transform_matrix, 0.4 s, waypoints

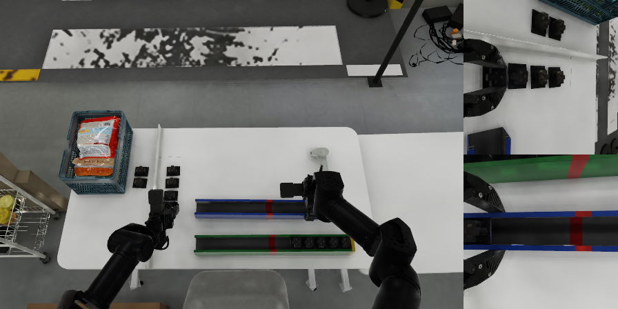R 486 -277 40, 0 0 -100, 100 -5 0, 62. L 523 251 34, 62 -2 -78, -3 -100 1, 32. Camera 70 6 1362, 45 0 -90, -4 -100 -1
right matrix: 0.052 0.999 -0.002 0.486 0.999 -0.052 0.000 -0.277 0.000 -0.002 -1.000 0.040; gripper: 0.062
left matrix: 0.785 -0.026 0.619 0.523 -0.017 -1.000 -0.020 0.251 0.620 0.006 -0.785 0.034; gripper: 0.032

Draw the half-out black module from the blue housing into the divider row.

right matrix: 0.045 0.999 0.001 0.485 0.999 -0.045 0.005 -0.276 0.005 0.001 -1.000 0.040; gripper: 0.021
left matrix: 0.786 -0.022 0.618 0.522 -0.014 -1.000 -0.018 0.252 0.618 0.005 -0.786 0.028; gripper: 0.000
